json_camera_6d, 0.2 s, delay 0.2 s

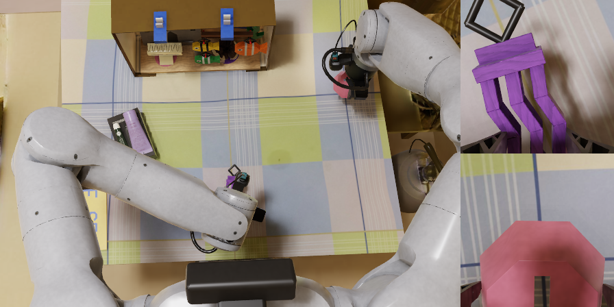R 282 -168 1097, -2 21 98, 3 -98 21, 65. L 5 110 1060, 2 -3 100, 94 33 -1, 30. Camera 1116, 0 -22 -98
{"right": {"position": [0.282, -0.168, 1.097], "rotation": [-0.999, -0.036, -0.010, 0.033, -0.977, 0.212], "gripper": 0.065}, "left": {"position": [0.005, 0.110, 1.060], "rotation": [0.331, -0.943, -0.038, 0.943, 0.332, -0.007], "gripper": 0.030}}

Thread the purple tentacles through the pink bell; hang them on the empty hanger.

{"right": {"position": [0.264, -0.167, 1.085], "rotation": [-0.998, -0.052, -0.027, 0.045, -0.976, 0.213], "gripper": 0.055}, "left": {"position": [0.004, 0.094, 1.060], "rotation": [0.352, -0.929, -0.115, 0.936, 0.352, 0.017], "gripper": 0.000}}
